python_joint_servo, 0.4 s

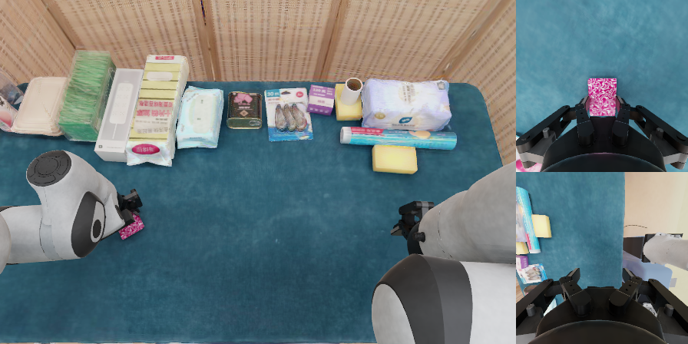R joints 1 -40 -1 -153 1 111 45, 327 -247 316, -2 2 -100, -100 1 3, 85. L joints 10 18 -1 -145 2 164 108, 448 318 26, 0 1 -100, -56 83 1, 53. Camera 252 -32 860, 37 2 -93, 4 -100 -1
right.servo_j([0.016, -0.704, -0.017, -2.671, 0.014, 1.943, 0.787])
right.gripper.move(0.085)
left.servo_j([0.177, 0.318, -0.016, -2.539, 0.042, 2.858, 1.876])
left.gripper.move(0.053)

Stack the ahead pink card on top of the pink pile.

left.servo_j([0.183, 0.319, -0.024, -2.534, 0.026, 2.848, 1.882])
left.gripper.move(0.072)
